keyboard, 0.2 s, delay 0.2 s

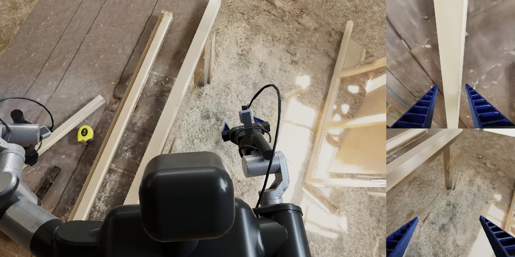R 156 1144 510, -17 56 81, 98 -2 22, 103. L -656 1224 400, -31 95 7, 68 27 -68, 49. Camera 1260, -1 92 39, 100 1 0

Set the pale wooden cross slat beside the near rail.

L> x46
